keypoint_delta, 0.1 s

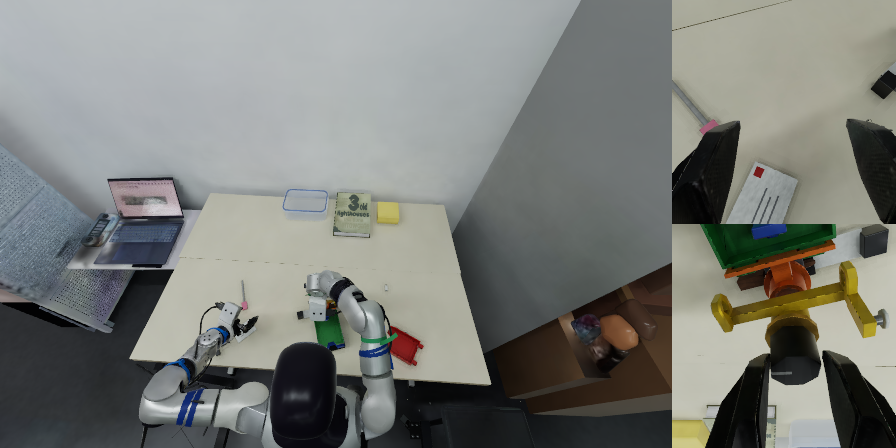R -67 871 386, 0 97 26, -100 0 3, 27. L -311 906 335, 38 57 73, 89 0 -46, 59. Camera 1021, -2 79 62, 100 2 0

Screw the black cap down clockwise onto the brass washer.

R493501501482500495537499501 L500500500504500498496500502
